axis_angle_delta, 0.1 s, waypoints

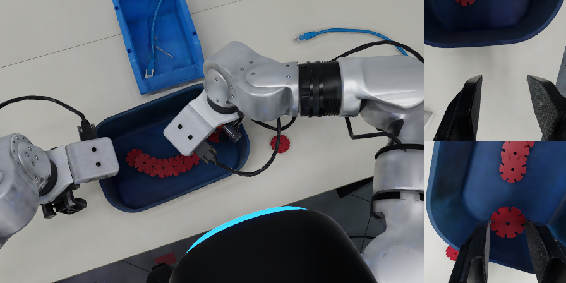R 271 -47 73, -7 13 -99, 91 42 -1, 31. L 242 174 100, -1 -13 -99, -100 -1 1, 41. Camera 75 26 693, 28 -10 -96, -32 -95 0

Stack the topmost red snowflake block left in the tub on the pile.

right position: -1.7 -4.3 3.0; rotation: -0.20 0.00 -0.98 7.8; gripper: 2.5
left position: 0.0 0.0 0.0; rotation: 0.77 -0.23 0.60 0.2; gripper: 4.0
